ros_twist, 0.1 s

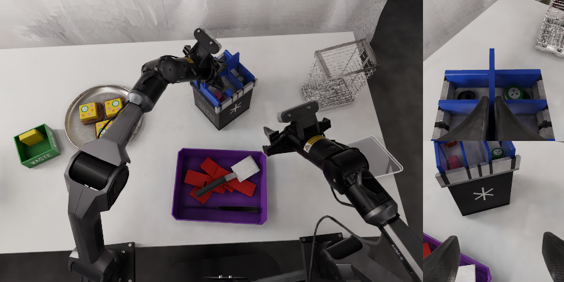R 300 -167 247, 71 31 -64, 40 -92 0, 70. L 494 -29 234, 48 -63 -61, -80 -60 -1, 5. Camera -2 0 906, 38 1 -93, -4 -100 -2

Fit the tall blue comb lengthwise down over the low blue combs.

right_twist: {linear: {x: 0.000, y: 0.000, z: 0.000}, angular: {x: 0.00, y: 0.00, z: 0.00}}
right_gripper: {position: 0.070}
left_twist: {linear: {x: -0.002, y: -0.003, z: -0.005}, angular: {x: -0.01, y: 0.02, z: -0.01}}
left_gripper: {position: 0.000}
